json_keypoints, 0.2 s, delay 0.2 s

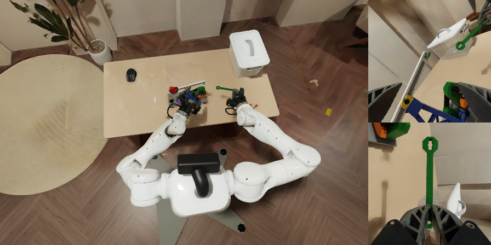R 539 -277 189, 88 7 -47, 47 -12 87, 9. L 519 -34 213, 85 -49 -19, -49 -61 -62, 85. Camera -32 48 1280, 33 -1 -94, -5 -100 0
{"right": {"points": [433.2, -285.3, 245.3, 531.8, -274.9, 176.1, 545.8, -278.5, 201.8]}, "left": {"points": [416.2, 25.0, 235.6, 493.1, -65.7, 180.8, 544.0, -1.4, 245.8]}}

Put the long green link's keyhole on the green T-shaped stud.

{"right": {"points": [424.1, -271.5, 256.7, 533.4, -252.3, 210.0, 539.4, -250.9, 229.0]}, "left": {"points": [416.5, 24.7, 235.7, 493.1, -66.2, 180.7, 544.5, -1.5, 246.1]}}
